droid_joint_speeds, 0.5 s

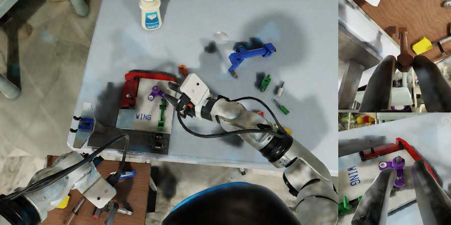R joints -37 -39 24 -5 40 30 7, 367 -57 69, 72 57 -39, 63 -78 1, 26. L joints -107 78 -114 -22 17 -2 -53, 262 187 57, 24 12 -96, -45 90 0, 17. Camera 111 33 661, 33 -11 -94, -32 -95 0

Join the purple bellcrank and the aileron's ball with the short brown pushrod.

[0.00, 0.00, 0.00, 0.00, 0.00, 0.00, 0.00, 0.68, -0.01, 0.01, 0.01, 0.00, -0.01, -0.01, 0.00, 1.00]
